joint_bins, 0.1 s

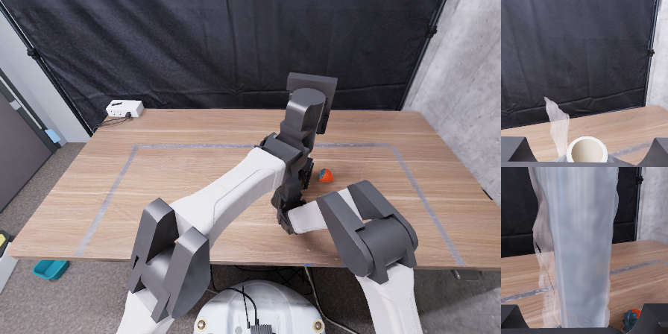R joints 22 135 73 60 47 1, 568 -156 69, 91 -42 -3, -42 -91 2, 40. L joints -40 134 126 7 -21 -2, 562 -149 286, 94 -33 -3, -33 -95 2, 39. Camera 38 12 641, 69 -1 -73, -2 -100 0

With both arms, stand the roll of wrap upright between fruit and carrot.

128 130 128 129 128 128 0 128 128 126 130 128 128 0
